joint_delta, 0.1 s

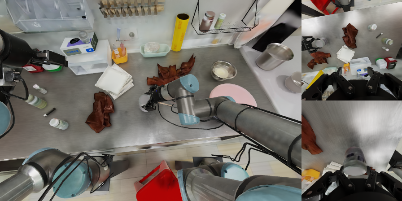R joints 99 -88 138 -155 -53 -66, 372 49 116, 11 63 -77, -98 18 1, 78. L joints 72 -126 113 -104 -82 -15, 375 357 415, 47 -1 -88, 3 100 0, 88. Camera 77 10 746, 43 1 -90, 1 -100 0

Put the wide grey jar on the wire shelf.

R492454495554503492460
